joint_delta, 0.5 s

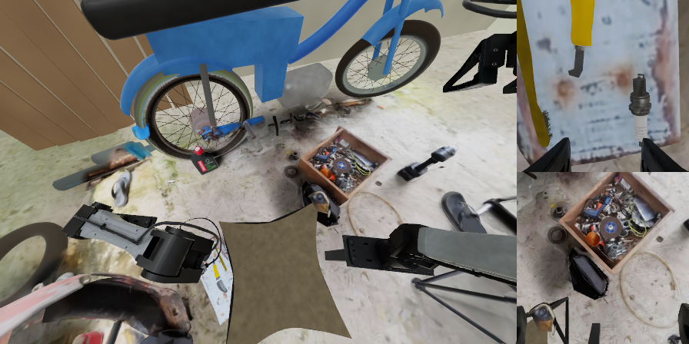R joints -14 76 99 -84 -6 -11, 272 -450 751, 48 -1 -88, -3 -100 0, 98. L joints -101 173 40 48 7 45, -52 229 129, -14 -6 -99, -56 83 3, 46. Camera -43 -76 937, 49 9 -87, 10 -99 -5

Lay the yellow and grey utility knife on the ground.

L426476575425495442499
